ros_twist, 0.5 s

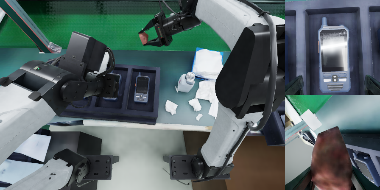R 442 -14 175, 10 84 -54, -54 -41 -74, 42. L 264 119 139, 47 -7 -88, -13 -99 1, 72. Camera 47 -3 546, 40 -1 -92, 0 -100 1

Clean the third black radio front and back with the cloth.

right_twist: {linear: {x: 0.009, y: -0.031, z: 0.007}, angular: {x: 0.11, y: 0.23, z: -0.21}}
right_gripper: {position: 0.000}
left_twist: {linear: {x: 0.000, y: 0.000, z: 0.000}, angular: {x: 0.00, y: 0.00, z: -0.01}}
left_gripper: {position: 0.072}
